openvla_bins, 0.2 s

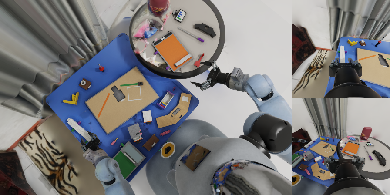R 232 -120 1107, -72 -25 64, 45 -88 16, 103. L -321 200 1215, -52 -37 77, 65 -76 7, 49. Camera 1304, 0 -15 -99

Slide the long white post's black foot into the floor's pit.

128 128 128 128 128 128 255 128 129 132 124 128 127 118
